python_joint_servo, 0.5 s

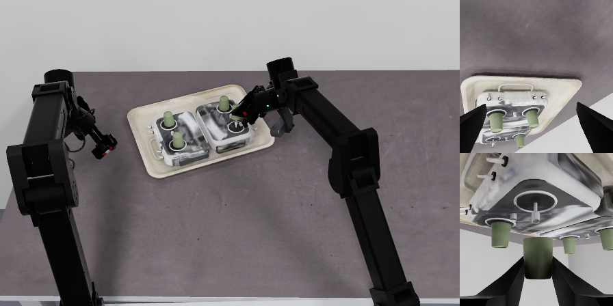R joints 20 145 136 -36 -30 152, 575 -4 114, 39 69 -61, -87 50 0, 26. L joints 10 109 95 -51 20 -119, 458 331 142, 45 -26 -85, 76 61 22, 92. Camera -392 40 979, 68 -2 -73, -2 -100 0
right.servo_j([0.345, 2.528, 2.378, -0.636, -0.530, 2.647])
right.gripper.move(0.026)
left.servo_j([0.182, 1.903, 1.654, -0.890, 0.346, -2.079])
left.gripper.move(0.092)

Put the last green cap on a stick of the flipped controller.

right.servo_j([0.346, 2.526, 2.235, -0.481, -0.525, 2.642])
right.gripper.move(0.019)
